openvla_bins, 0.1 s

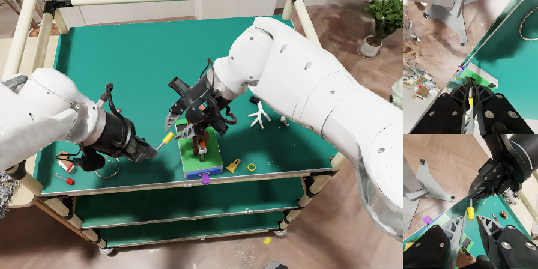R -63 -1 682, -61 54 58, -72 -68 -12, 26. L -105 33 682, 55 31 78, -62 -48 62, 5. Camera 746, 1 -51 -86

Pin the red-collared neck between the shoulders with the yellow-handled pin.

127 129 129 128 128 129 78 128 128 128 128 128 128 0
